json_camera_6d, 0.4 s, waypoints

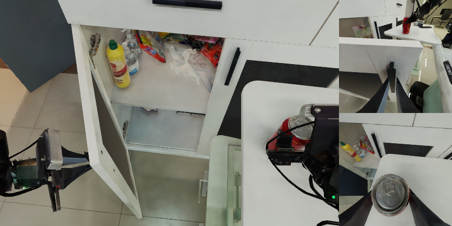R 263 45 525, 2 -42 91, 100 2 -1, 66. L -171 106 548, 89 -9 44, 31 83 -46, 13. Camera 863, 0 -49 -87
{"right": {"position": [0.263, 0.045, 0.525], "rotation": [0.016, -0.909, -0.417, 1.000, 0.022, -0.008], "gripper": 0.066}, "left": {"position": [-0.171, 0.106, 0.548], "rotation": [0.326, -0.548, -0.770, 0.307, 0.832, -0.462], "gripper": 0.013}}

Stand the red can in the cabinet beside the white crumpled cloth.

{"right": {"position": [0.247, 0.027, 0.511], "rotation": [0.002, -0.912, -0.410, 1.000, 0.002, 0.002], "gripper": 0.050}, "left": {"position": [-0.171, 0.106, 0.548], "rotation": [0.326, -0.548, -0.771, 0.306, 0.832, -0.463], "gripper": 0.000}}
